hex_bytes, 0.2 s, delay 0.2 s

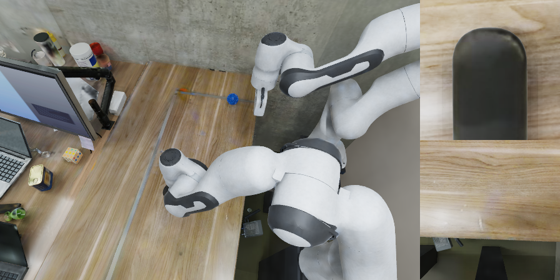R 192 699 616, 1 100 -1, 17 0 98, 78. L -124 930 347, 0 100 0, 26 0 96, 78. Camera 1016, 0 84 54, 100 0 0

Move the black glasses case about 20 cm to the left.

80080080080080080000881B8008F9800800800000
